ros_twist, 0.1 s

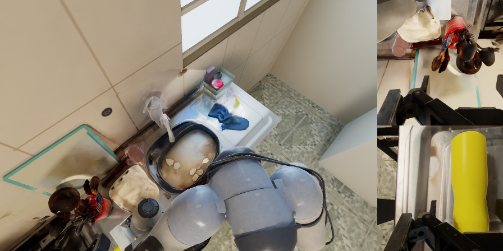R 320 271 49, -2 44 -90, 100 2 -1, 80. L 351 294 442, 49 -1 -87, 2 100 0, 88. Camera 221 41 1007, 32 -31 -90, -69 -72 0

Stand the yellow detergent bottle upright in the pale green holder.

right_twist: {linear: {x: -0.002, y: 0.008, z: -0.026}, angular: {x: 0.00, y: 0.00, z: 0.00}}
right_gripper: {position: 0.080}
left_twist: {linear: {x: 0.000, y: 0.000, z: 0.000}, angular: {x: 0.00, y: 0.00, z: 0.00}}
left_gripper: {position: 0.088}
